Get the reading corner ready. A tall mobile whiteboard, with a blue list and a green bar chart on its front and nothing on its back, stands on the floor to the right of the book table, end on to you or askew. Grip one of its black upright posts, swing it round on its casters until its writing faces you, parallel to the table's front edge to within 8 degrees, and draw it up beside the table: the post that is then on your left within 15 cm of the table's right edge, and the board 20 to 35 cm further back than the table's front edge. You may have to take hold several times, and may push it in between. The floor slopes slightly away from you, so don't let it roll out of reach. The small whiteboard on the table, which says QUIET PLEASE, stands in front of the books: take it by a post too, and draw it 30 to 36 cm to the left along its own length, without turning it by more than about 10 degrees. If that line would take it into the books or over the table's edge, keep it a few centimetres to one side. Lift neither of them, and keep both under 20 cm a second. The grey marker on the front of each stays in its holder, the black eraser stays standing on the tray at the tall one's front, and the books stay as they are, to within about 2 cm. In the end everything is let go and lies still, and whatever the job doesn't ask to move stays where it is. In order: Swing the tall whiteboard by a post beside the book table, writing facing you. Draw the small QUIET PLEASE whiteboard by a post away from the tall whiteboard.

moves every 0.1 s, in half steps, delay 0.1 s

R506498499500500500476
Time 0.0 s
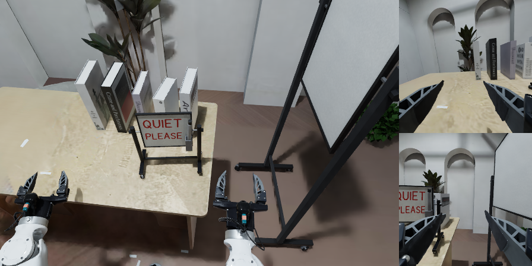C550 R526660345509487599600500491078e568670217 L369684362491497600599511509078e413659233

R512494500498500500476
R542484499496500501487
R567474500494500501500
R597460501492500499500
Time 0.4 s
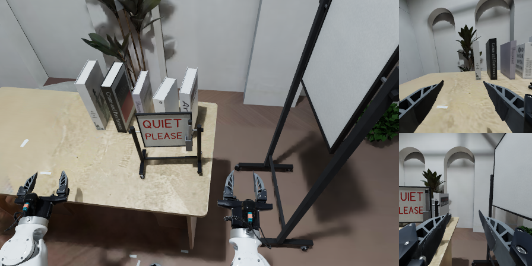C550 R531658345509490599600501491055e571668215 L369684362491497600599511509078e413659233

R613452499492500499500
R625446499491500497500
R623448499490500498500
R623444499491500497500
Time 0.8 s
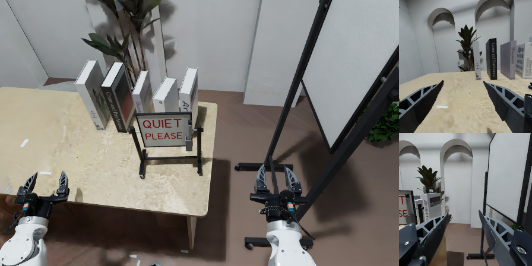C550 R553650345508498600600501492055e585662211 L369684362491497600599511509078e413659233

R621444497491500497500
R623446497490502498500
R623444499491502497500
R623444499491500497500
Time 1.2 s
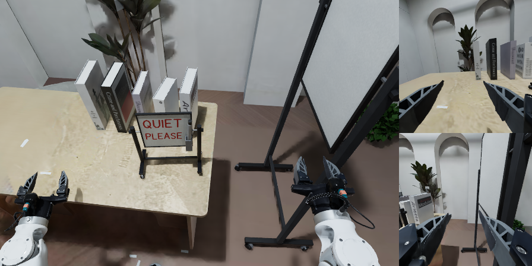C550 R577640345507506600600501493055e597653207 L369684362491497600599511509078e413659233

R625448499490500498500
R623448499490502498500
R617450500491502497500
R595460499493502497500
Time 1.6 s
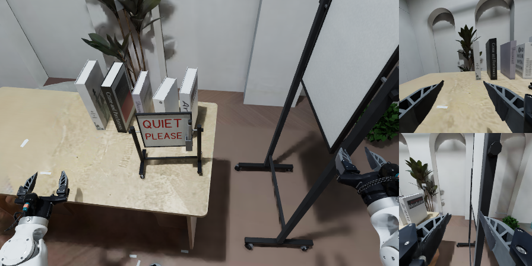C550 R601630345506514599600501494055e606645205 L369684362491497600599511509078e413659233

R577470498494502499500
R544480499
R526486500
R508496501
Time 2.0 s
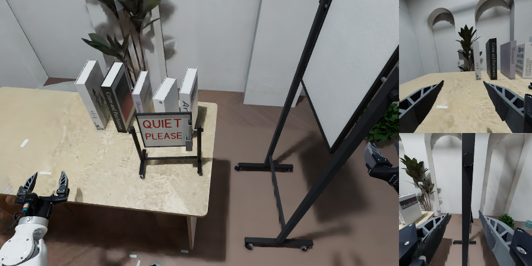C550 R613625345506518598600500494055e609640206 L369684362491497600599511509078e413659233

R504498501
hold
hold
hold
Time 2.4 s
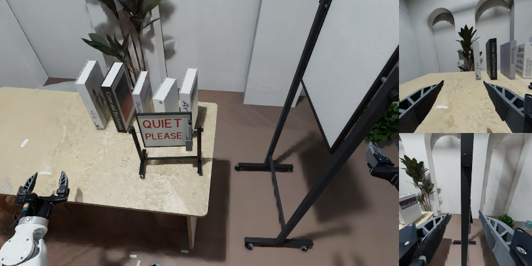C550 R614625345506518598600500494055e610640206 L369684362491497600599511509078e413659233

hold
R501500506
R502500510
R503504532
R506506550
R506510562
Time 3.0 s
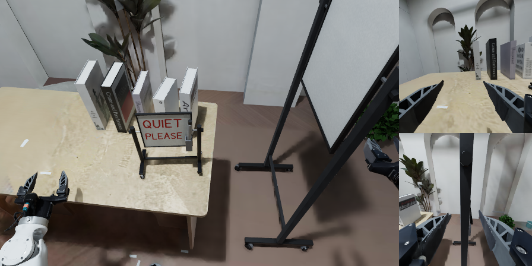C550 R614625349506518598600500494055e611639210 L369684362491497600599511509078e413659233

R505510568
R504512566
R503510560
R501510544
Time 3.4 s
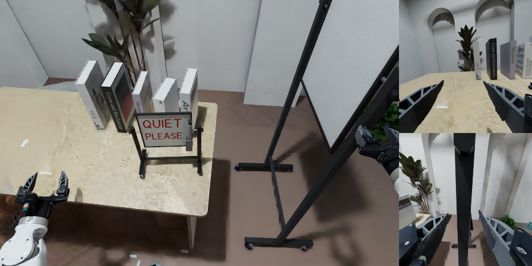C550 R616627362507518598600500493055e613638221 L369684362491497600599511509078e413659233

R499506533
R499504520500498500460
R498502510500498500460
R501500504500500500460
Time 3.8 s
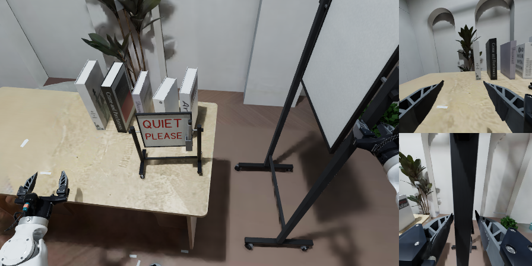C550 R615629368506518598600500494035e612638228 L369684362491497600599511509078e413659233

R502500502500502500471
R502500500500502500470
R502498500500500500470
hold
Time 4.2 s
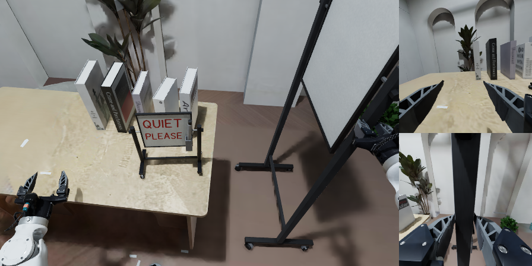C550 R615629368506518598600500494030e612638228 L369684362491497600599511509078e413659233

hold
R500500500
R498500498500502500490
R493500495500506500490
R489498494500508500490
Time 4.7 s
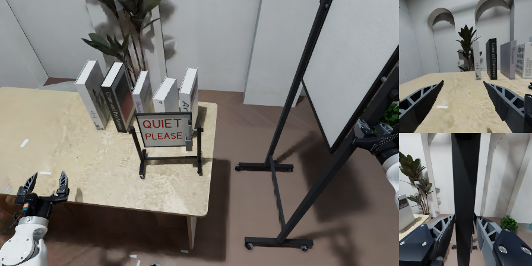C550 R615629368507518598600500493030e612639228 L369684362491497600599511509078e413659233

R480498489500512500490
R472498486502518500490
R457498484502522500490
R449500484502524500490
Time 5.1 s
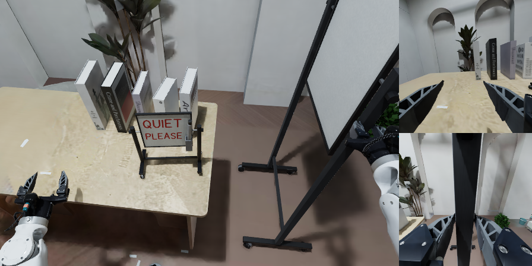C550 R612629366519518597598499481031e608643229 L369684362491497600599511509078e413659233

R439500487500524502490
R434500490500524502490
R430500493500522502490
R426500495500522502490
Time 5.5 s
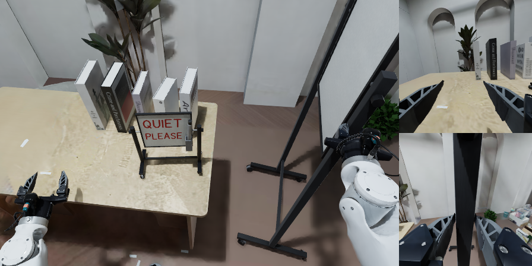C550 R602628363538518591592498461031e598652236 L369684362491497600599511509078e413659233

R423500502501520504490
R422500506503518504490
R425500512502518502490
R427502515500520502490
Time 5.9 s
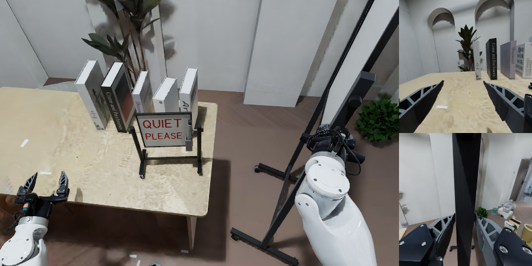C550 R590628362554518583584498446031e583658247 L369684362491497600599511509078e413659233

R430502519500522502490
R433502523500522502490
R439502526500522502490
R443502527500520502490e393490543
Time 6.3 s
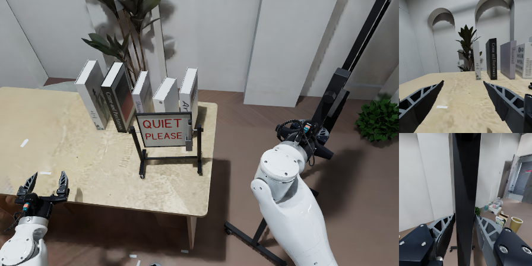C550 R578628366567517572574498432031e567659259 L369684362491497600599511509078e413659233

R451502524500518502490e398490532
R457504521501514504490
R471502519501510504490
R480502513500508502490e447488510
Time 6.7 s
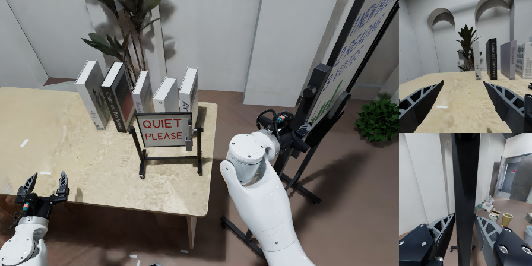C550 R570628370575517564565499424031e550656266 L369684362491497600599511509078e413659233

R489502508e451496499
R492502503
hold
hold
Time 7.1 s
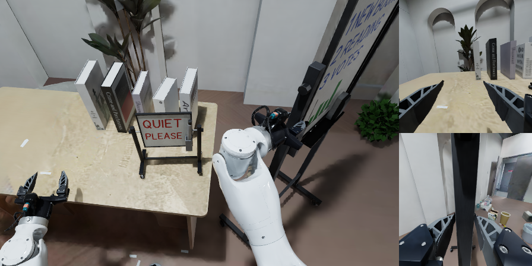C550 R568628372577517561562499422031e544655267 L369684362491497600599511509078e413659233

hold
hold
R493500495500496502524
R489498492500492502524
R479496479500472500519
